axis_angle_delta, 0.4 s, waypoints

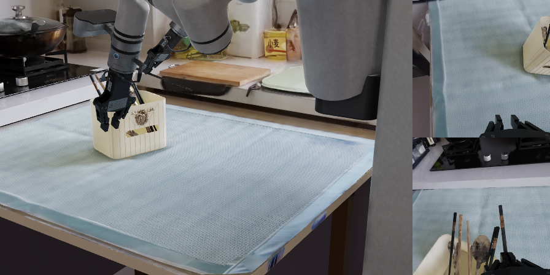R 547 -16 184, 61 22 -76, 15 -98 -15, 5. L 370 327 153, 37 -8 -92, -20 -98 1, 20. Camera -435 1183 511, 52 -79 -32, -84 -55 -1

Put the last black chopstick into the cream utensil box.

right position: 2.5 9.8 4.7; rotation: 0.30 -0.71 0.64 23.5; gripper: 0.0
left position: 0.0 0.0 0.0; gripper: 2.0
